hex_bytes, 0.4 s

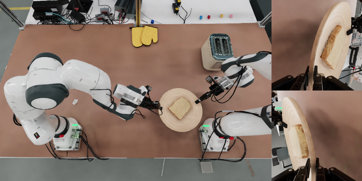R 414 927 251, -72 53 -45, 49 84 22, 15. L 152 927 206, 81 55 -19, 56 -83 -3, 12. Camera 1047, -2 94 34, 100 2 0

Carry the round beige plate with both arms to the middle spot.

A5572D8D78087F4809FFF9196D65E47FE7FC7F9FF0
